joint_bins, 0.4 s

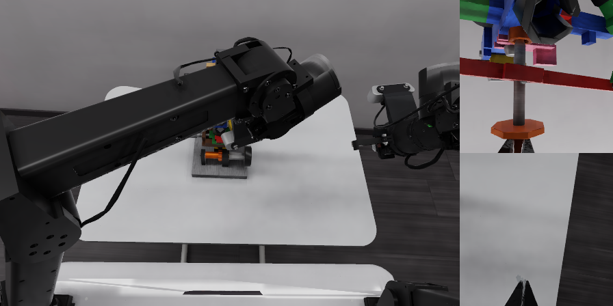R joints -2 76 56 -47 -3 -10, 305 -308 190, 38 5 -92, 14 -99 0, 0. L joints -59 120 118 -73 -62 109, 364 3 316, 80 33 -50, -37 93 2, 8. Camera 0 -1 700, 48 -2 -88, 1 -100 3

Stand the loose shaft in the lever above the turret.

128 128 128 128 128 128 0 129 125 110 144 128 129 0
